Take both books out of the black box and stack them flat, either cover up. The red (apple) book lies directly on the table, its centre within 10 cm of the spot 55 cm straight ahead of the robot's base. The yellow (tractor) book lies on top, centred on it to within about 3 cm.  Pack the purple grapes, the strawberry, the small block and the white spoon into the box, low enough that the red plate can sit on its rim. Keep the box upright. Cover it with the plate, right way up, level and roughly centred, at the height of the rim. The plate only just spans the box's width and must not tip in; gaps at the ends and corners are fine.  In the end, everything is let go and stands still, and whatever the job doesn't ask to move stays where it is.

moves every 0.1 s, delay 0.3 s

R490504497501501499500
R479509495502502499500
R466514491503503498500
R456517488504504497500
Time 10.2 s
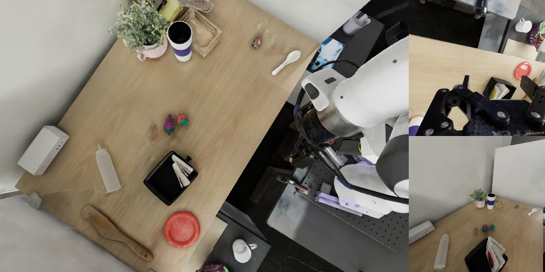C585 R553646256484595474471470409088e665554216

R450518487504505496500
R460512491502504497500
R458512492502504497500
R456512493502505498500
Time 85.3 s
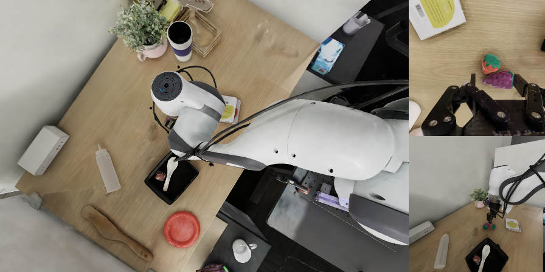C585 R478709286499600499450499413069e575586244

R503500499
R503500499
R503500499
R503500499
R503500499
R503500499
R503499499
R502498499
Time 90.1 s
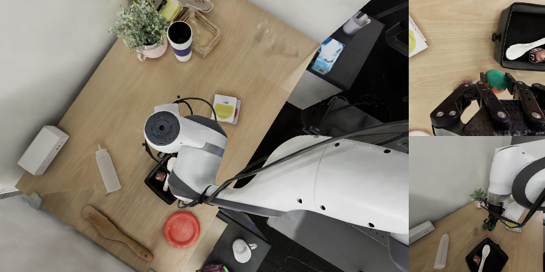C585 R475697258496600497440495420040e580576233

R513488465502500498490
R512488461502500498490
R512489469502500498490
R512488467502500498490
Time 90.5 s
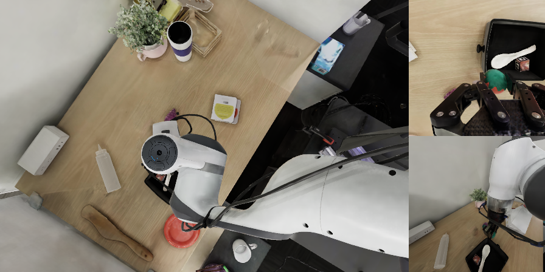C585 R475695247496600497440496420040e581574229

R512488465502500498490
R511488461502501498490
R512489469503500498490
R510496471503500497490
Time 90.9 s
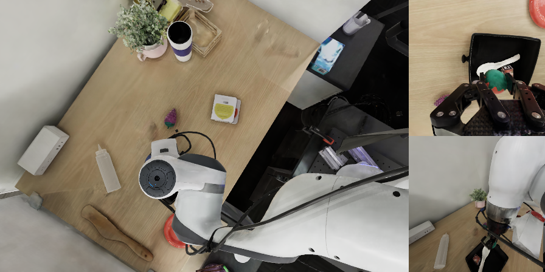C585 R474694235496600497439495421040e582573225

R508502475503500497490
R506506477502500497490
R506506485502500498490
R503510493503500498490
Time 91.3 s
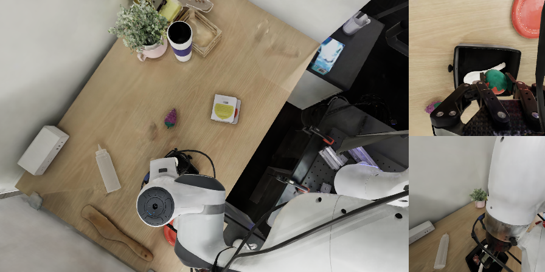C585 R474693223496600497439495421040e582573221

R500512500503500499490
R497513503503499499490
R494513503
R493511503
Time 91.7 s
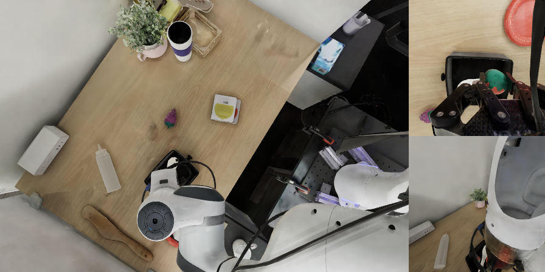C585 R475696216498600497438496422040e581573219

R494507503
R494506503
R494506503
R494507503
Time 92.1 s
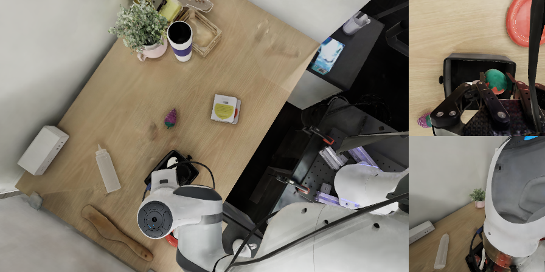C585 R474700216499600497438497422040e579576219

R495506503
R496504503
R496501503
R497499503
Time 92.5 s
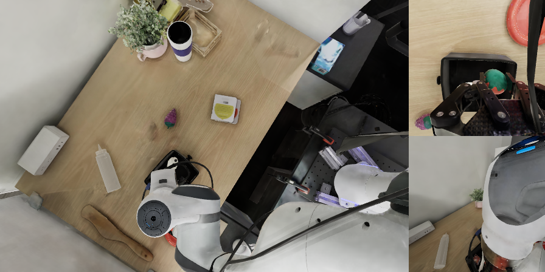C585 R473702216499600497438497422040e578577219

R497498503
R498499503
R498499503
R498499503
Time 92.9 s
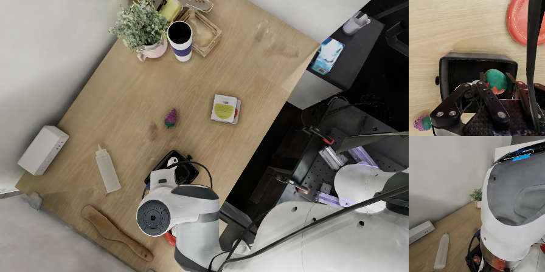C585 R473703216499600497438497422040e577578219

R498499503
R498499503
R498499503
R499499502
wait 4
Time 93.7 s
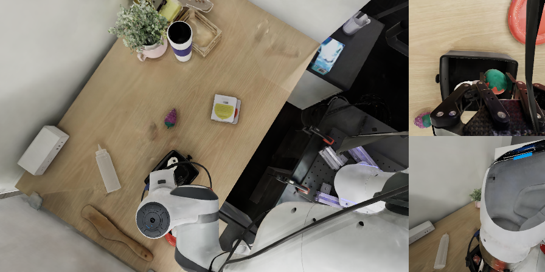C585 R473703217498600499439498421040e577578218

R500509501499503500490
R499518501499506499490
R499530501499505499490
R499538501499503499490
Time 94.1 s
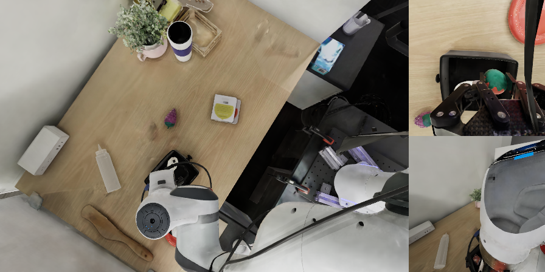C585 R473703217498600499439499421040e577578218

R498537500
R498534500
R497525499
R497517499
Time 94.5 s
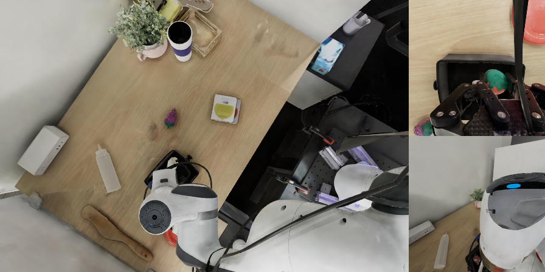C585 R473711217499600500436500423040e574582218

R497511499
R497507499
R498504499
R499503499
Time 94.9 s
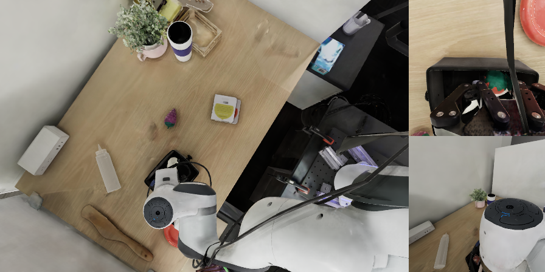C585 R473719217500600500436500423040e571586218

R499501499498501500515
R499500499498501500515
R499500499498501500515
R500500499498501500508
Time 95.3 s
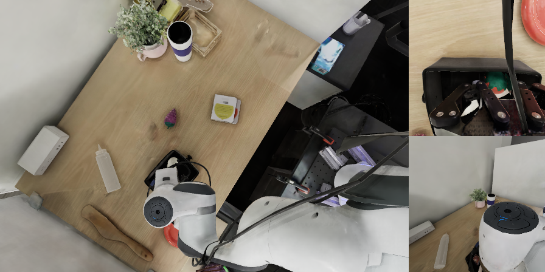C585 R473721217500600500436500423040e570587218

hold
hold
hold
hold
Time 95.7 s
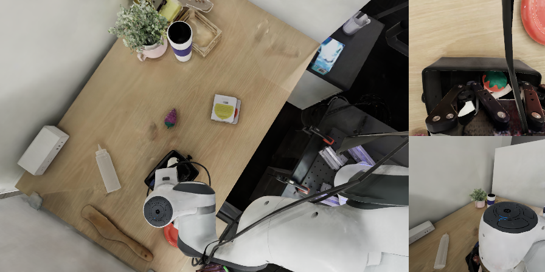C585 R472721217500600500436500423055e570587218

hold
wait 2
R503488500
R505476500
R506452501
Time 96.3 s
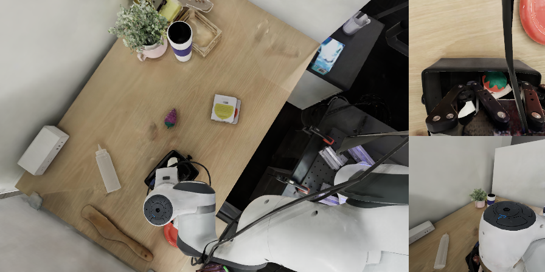C585 R472721217500600499435499424055e570587219

R508432502
R512433512500505499500
R515441523500511498500
R516463535501519497500
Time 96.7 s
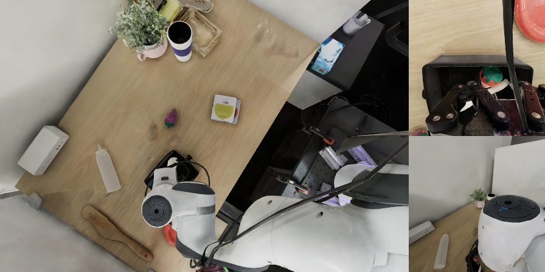C585 R471716217498600498435497424055e572585219

R516481543501524497500
R515492546501527497505
R513496546501528497505
R512495545501529497505
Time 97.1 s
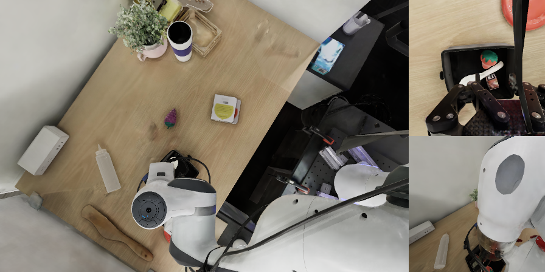C585 R470699223496600498427496432055e577578221

R510495544501529497500
R508495543501529497500
R505495543500529497500
R503495544500529497500
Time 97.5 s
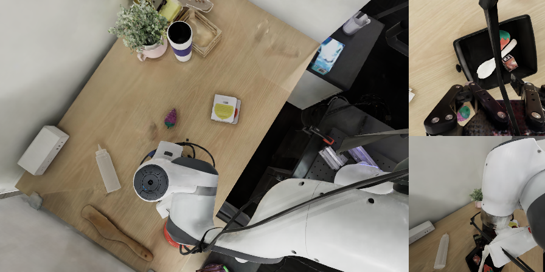C585 R470699237496600499411496455061e578577223

R501496545501529498500
R500497545501529498505
R500497545501529497505
R499497544500529497505
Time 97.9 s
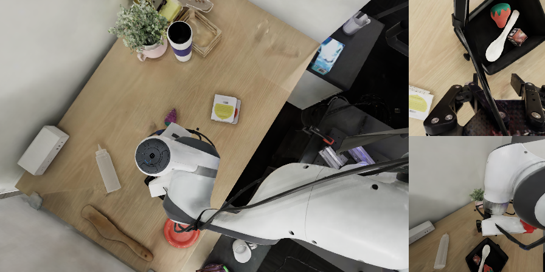C585 R471698250497600500402497482061e577578226

R498497545500529497500
R497499543501529498500
R497501542501528498500
R494510535501523498500
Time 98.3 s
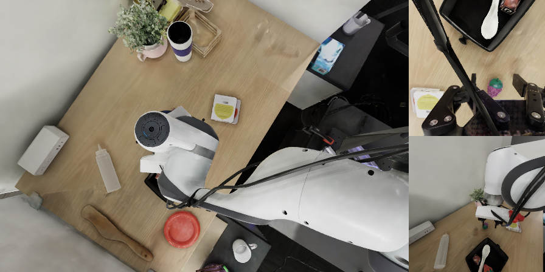C585 R471697264497600501401497511067e576580229

R493516529500518497500
R493517521500512497500
R493518514500507497500
R493516509501504498500
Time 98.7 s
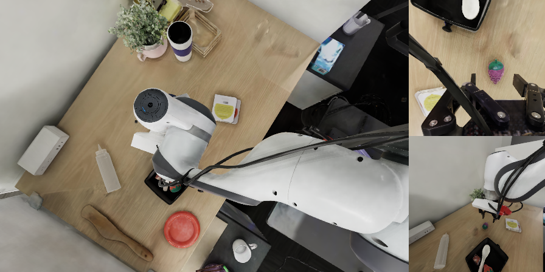C585 R470698276497600501407496536068e573584232

R494513505501503498500
R495511504501502498500
R495508504
R496505504
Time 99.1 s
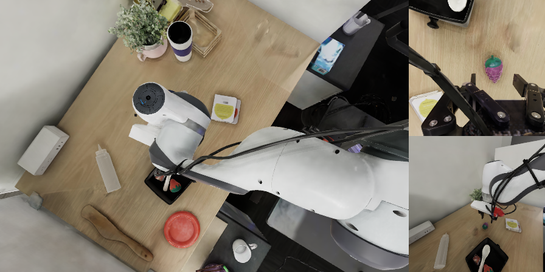C585 R468705280498600501409497542068e569590234

R497504504
R497504504
R497505504
R497505504
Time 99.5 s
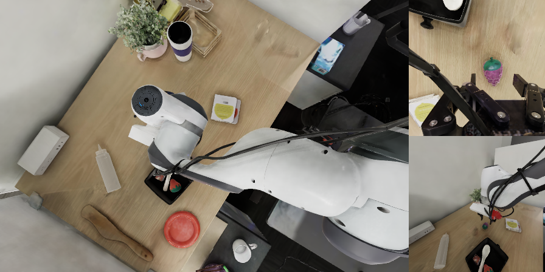C585 R467708280498600502410498542068e568593234

R498502503
R499500503
R499498502
R499497502
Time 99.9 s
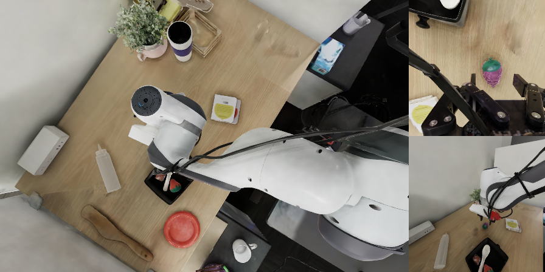C585 R466710281498600502410498543068e567595234

R499497502
R500497502
R500497502
R500497501
R500497501
R501498501
R501498501
R501498501
R501498501
R501497501
R501497501
R501498501
R501498501
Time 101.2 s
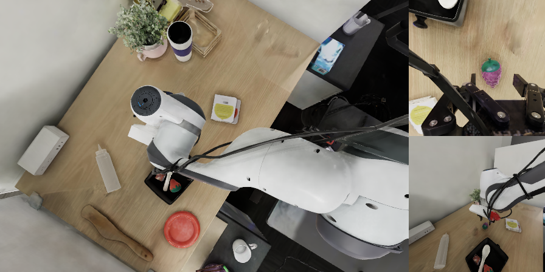C585 R466710281498600502410497543068e566596234

R502498501
R502498501
R502499501
R502499501
R502499501
R502498501
R502498501
R502498502
R502499502
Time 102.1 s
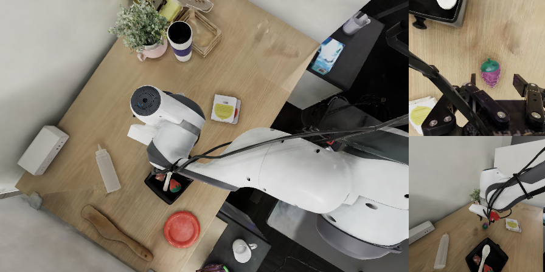C585 R465710281498600502410497543068e566596235

R502499502
R502499501
R502499501
R501499501
R501499501
R500504502500497499500
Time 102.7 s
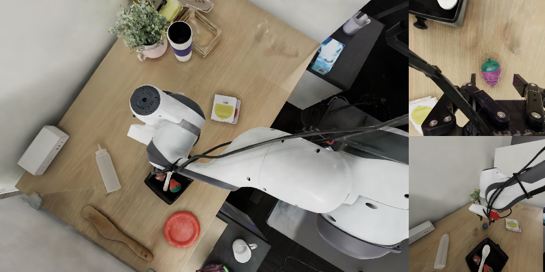C585 R465710281499600502410498544068e566596235

R500509503500493499500
R499517504500488499500
R499522505500483500500
R498528504500486500500
R496532503500491501500
R494528503501494502500
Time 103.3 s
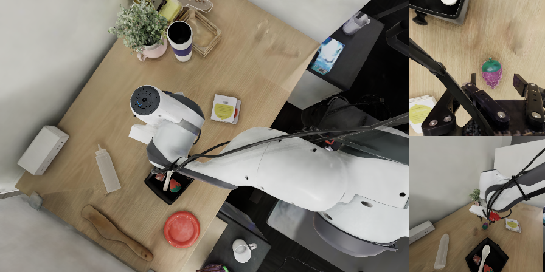C585 R466713281500600502408499539068e566598235

R493524502501496502500
R493516502501497502500
R493510501501497502500
R493505501501497503460
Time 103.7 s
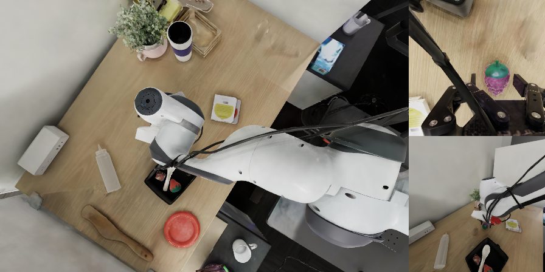C585 R467721282501600501405501532068e564602237

R493502501500497503460
R494501501500497503460
R495500501500498502460
R495500501500498502460
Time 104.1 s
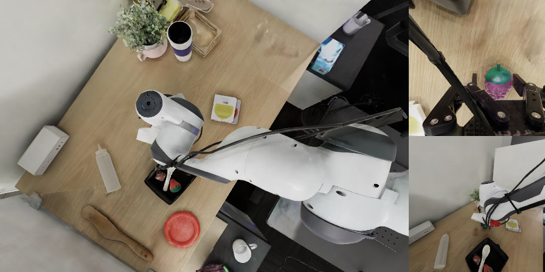C585 R466725282501600502405501531059e563605237

R496501501500498502460
R496501500500498502460
R496501500500498502460
R496501500500498502490
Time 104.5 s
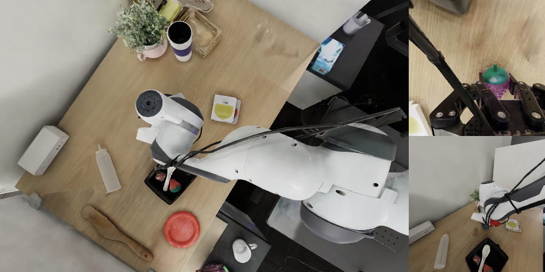C585 R466725282501600502405500531043e563605237

R496501500500498502490
R497501500500498502490
R498501500
R499490500
R500479500
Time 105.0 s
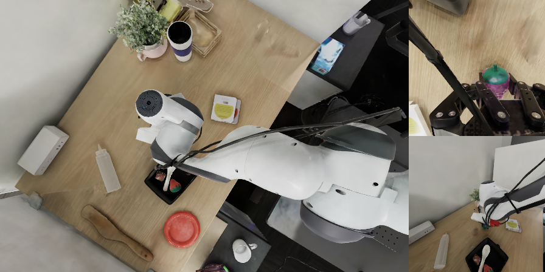C585 R465725282500600501405500531043e563605237

R501459498
R504441497
R511429486500498499490
R520426475500496497490
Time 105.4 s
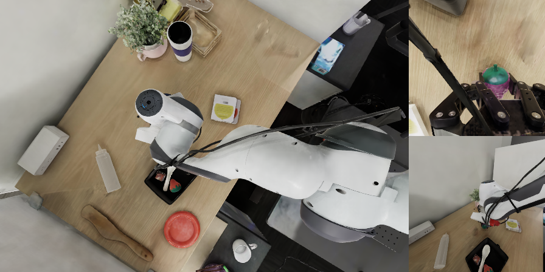C585 R464723282498600502405498530043e564604237

R529440464501492496490
R536455457501489495490
R539469456501488495490
R541480455501488495490
